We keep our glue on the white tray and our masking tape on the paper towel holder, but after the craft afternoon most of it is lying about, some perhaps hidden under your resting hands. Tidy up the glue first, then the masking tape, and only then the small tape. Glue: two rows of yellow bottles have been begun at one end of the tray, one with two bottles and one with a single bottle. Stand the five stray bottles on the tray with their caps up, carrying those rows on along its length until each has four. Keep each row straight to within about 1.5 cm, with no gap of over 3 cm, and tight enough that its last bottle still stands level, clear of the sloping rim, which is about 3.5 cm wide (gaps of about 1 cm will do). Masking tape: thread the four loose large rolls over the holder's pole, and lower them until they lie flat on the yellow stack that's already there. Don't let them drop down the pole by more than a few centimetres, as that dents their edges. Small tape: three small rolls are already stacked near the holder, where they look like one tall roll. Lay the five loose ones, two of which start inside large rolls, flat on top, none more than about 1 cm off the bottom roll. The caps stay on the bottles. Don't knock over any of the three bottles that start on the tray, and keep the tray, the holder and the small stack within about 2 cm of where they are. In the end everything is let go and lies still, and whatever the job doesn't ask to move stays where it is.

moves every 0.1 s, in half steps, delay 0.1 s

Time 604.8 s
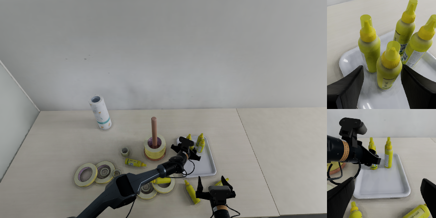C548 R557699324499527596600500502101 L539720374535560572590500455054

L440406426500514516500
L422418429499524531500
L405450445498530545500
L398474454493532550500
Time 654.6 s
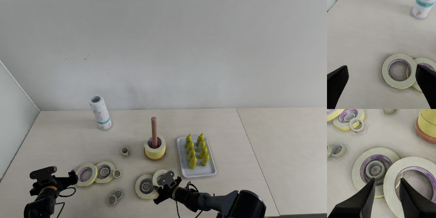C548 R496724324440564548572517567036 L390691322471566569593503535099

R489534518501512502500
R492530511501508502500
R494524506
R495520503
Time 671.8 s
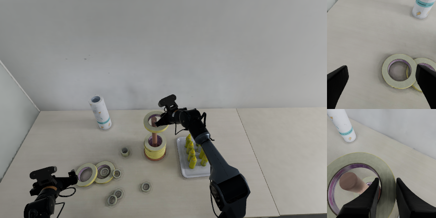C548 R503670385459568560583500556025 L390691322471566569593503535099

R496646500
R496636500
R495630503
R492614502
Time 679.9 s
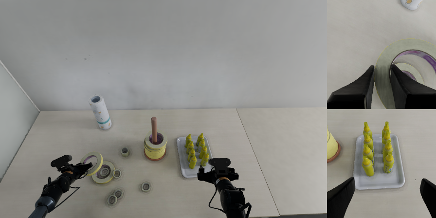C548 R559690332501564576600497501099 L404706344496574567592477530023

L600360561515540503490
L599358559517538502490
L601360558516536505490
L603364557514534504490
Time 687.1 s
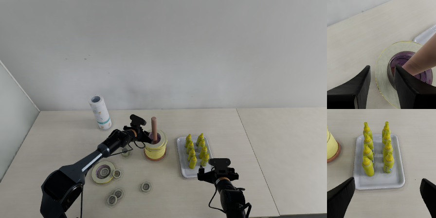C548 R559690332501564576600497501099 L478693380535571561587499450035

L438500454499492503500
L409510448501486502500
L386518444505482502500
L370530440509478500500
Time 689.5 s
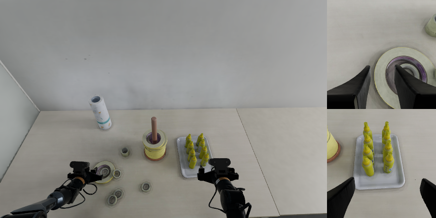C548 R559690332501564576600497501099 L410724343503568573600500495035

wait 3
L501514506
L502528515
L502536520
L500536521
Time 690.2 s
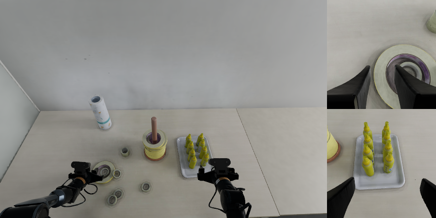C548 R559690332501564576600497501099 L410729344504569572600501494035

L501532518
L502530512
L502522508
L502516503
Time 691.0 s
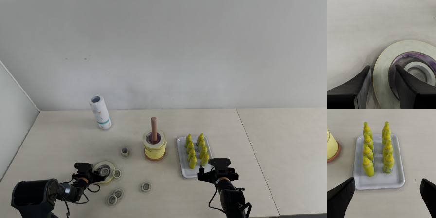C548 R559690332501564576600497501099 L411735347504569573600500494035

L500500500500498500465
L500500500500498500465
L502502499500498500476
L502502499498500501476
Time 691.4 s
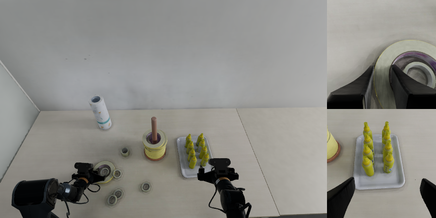C548 R559690332501564576600497501099 L410735347503569573600500495025

L502500499498500501476
hold
L492498493
L481494486
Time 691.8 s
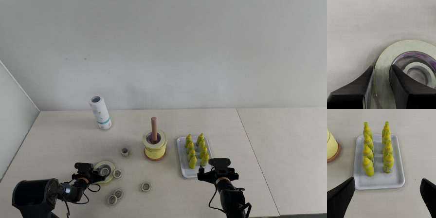C548 R559690332501564576600497501099 L411735347503569573600500496025

L478474485
L482456485
L502418499503500498490
L516390512507500501490
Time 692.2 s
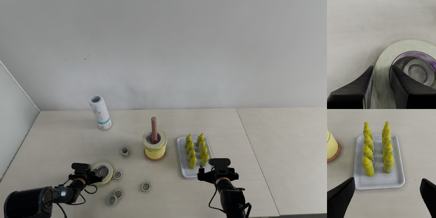C548 R559690332501564576600497501099 L409730344504570572600501494025

L539364533510502501490
L559352545513504502490
L573346549513506499490
L576344547512508498490
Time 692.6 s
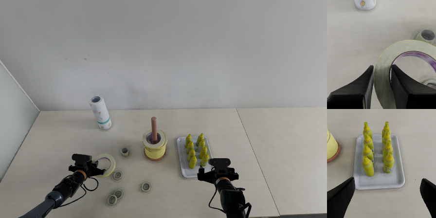C548 R559690332501564576600497501099 L418708350505565575599505489025

L578344546509510495490
L580344545507512492490
L582342541506514490490
L581342539504516491490
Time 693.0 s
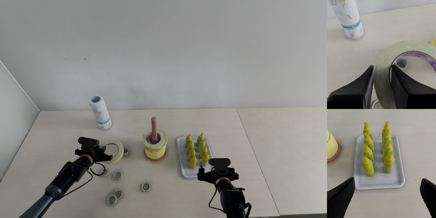C548 R559690332501564576600497501099 L431684358513562577598502482025

L584348540502518492490
L583354538502520492490
L580370536502518492490
L574382534502518492490
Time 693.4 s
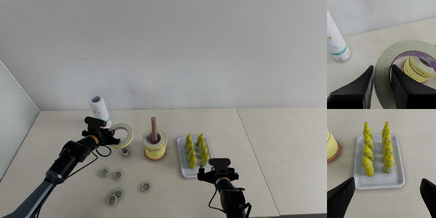C548 R559690332501564576600497501099 L446661365524560576596499471025

L574402534502518495490
L575414536501518497490
L576430538502518499490
L577440539502518499490
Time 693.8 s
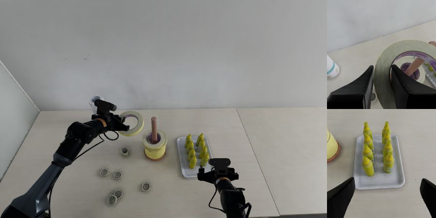C548 R559690332501564576600497501099 L459648372532560573592498461025

L580452540503518501490
L581460542501516502490
L579474538501516502490
L573486537501514502490
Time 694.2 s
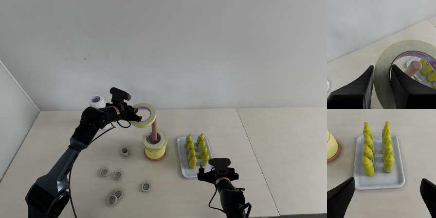C548 R559690332501564576600497501099 L473644380538561569588499452025

L551510526497510504490
L532528516495506503490
L513518507
hold
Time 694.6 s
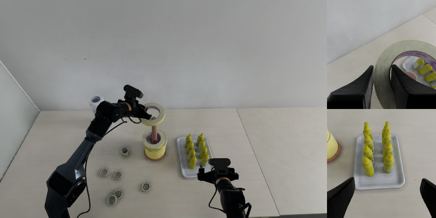C548 R559690332501564576600497501099 L480650385540565565585501447025

L499486498
L498484497
L498484497
L498484497
L498484497
L497486499
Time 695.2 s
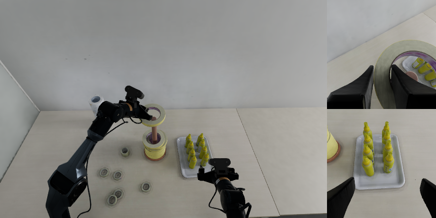C548 R559690332501564576600497501099 L480650384540565564585500447025

L497490499
L498494501
L498494501
hold
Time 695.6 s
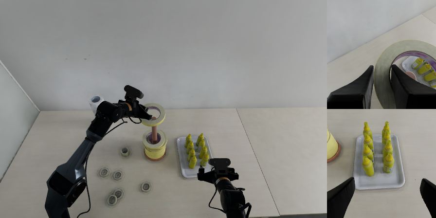C548 R559690332501564576600497501099 L480649384540564565585500447025

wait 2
L501518502
L502536503498500501490
L502570503495500503490
L502596503493500504490
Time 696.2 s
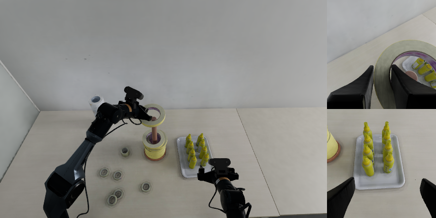C548 R559690332501564576600497501099 L480653384540565565585500447025

L502618503493500504490
L502630503495500503490
L502630503496500505490
L502626503
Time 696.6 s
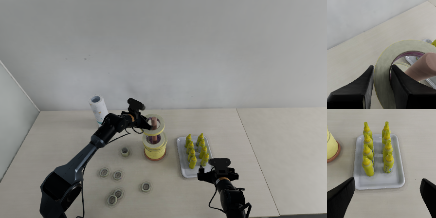C548 R559690332501564576600497501099 L480675384538569562585499448025

L505610504497500504490
L507598505
L512582505
L512570505
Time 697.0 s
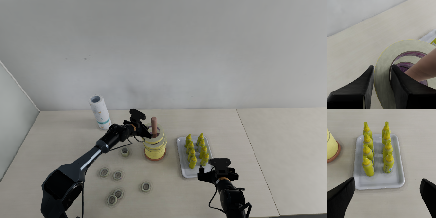C548 R559690332501564576600497501099 L480690385537569562586500448025

L511554503
L507542501
L505530497
L505522497
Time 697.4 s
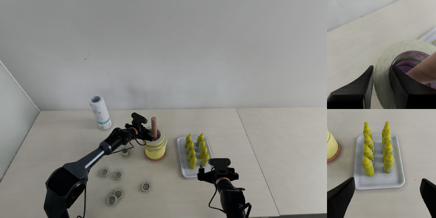C548 R559690332501564576600497501099 L481695385537569562586500448025

L505518497
L503518498
L503518496497502502514
L504518495497502502511
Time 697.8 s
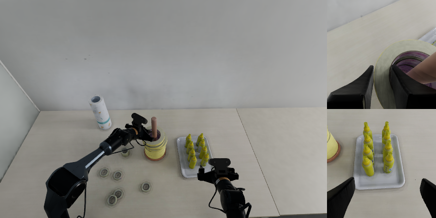C548 R559690332501564576600497501099 L481696385538569562585500448026

L503516496497502502509
L501516497
L498514497
L498508497
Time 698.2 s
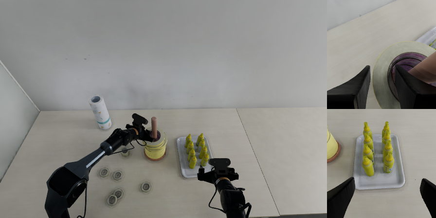C548 R559690332501564576600497501099 L482697385538569561585500447035

L498504497
hold
hold
hold
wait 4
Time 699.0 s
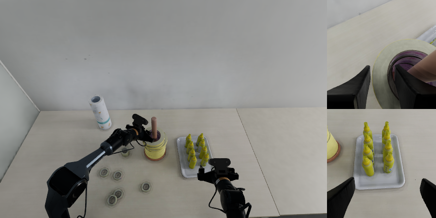C548 R559690332501564576600497501099 L481697385538570561585500447035

hold
L498486497
L495470491
L488460484
L485448477
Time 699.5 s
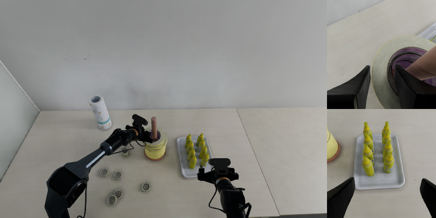C548 R559690332501564576600497501099 L481697383537572559585500447035

L477452471
L470466466500498500500
L462480461497496502528
L460488458493496504528
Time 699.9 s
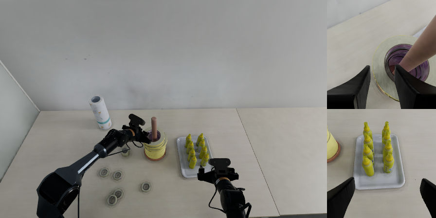C548 R559690332501564576600497501099 L477691377537571559585500447048

L445500443490494506515
L430512432485490506500
L412538416478486510500
L403558408474484515500
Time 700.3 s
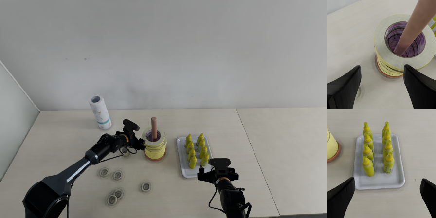C548 R559690332501564576600497501099 L468693366533578553586498449062

L401576404472484516500
L402584403470484517500
L407588408470484517500
L413590414470484517500
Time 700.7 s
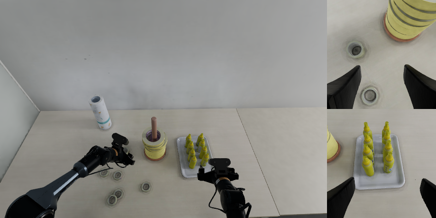C548 R559690332501564576600497501099 L453707348522589540590498456062

L426586429475486516500
L438582443478488514500
L458572466484490512500
L473564485489494509500
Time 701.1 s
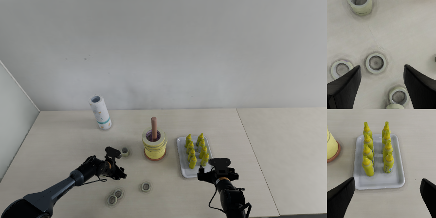C548 R559690332501564576600497501099 L443721336512596527592499462062

L488540502496496505500
L493518508
L494504510
L494502510
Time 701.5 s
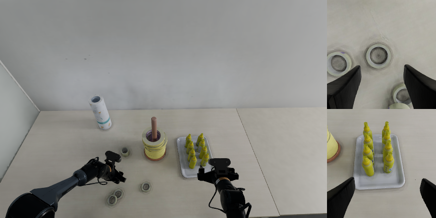C548 R559690332501564576600497501099 L442726335510597524593500463062

L494502510
L496502509
L497502506
L497500504
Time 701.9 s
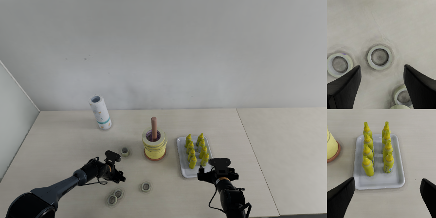C548 R559690332501564576600497501099 L442726336509596525593500463062

hold
hold
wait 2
L503518510
L506536519
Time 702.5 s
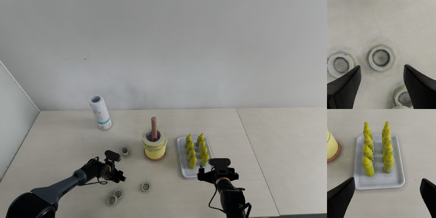C548 R559690332501564576600497501099 L442727337509596525593501464062

L507548521
L508548518
L506538510
L503532505
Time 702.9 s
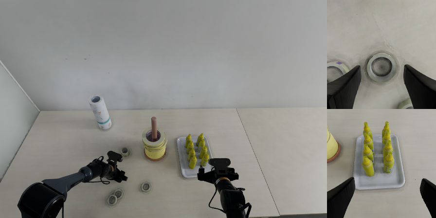C548 R559690332501564576600497501099 L442735339509596525593501464062

L502518503
L501508502
hold
hold
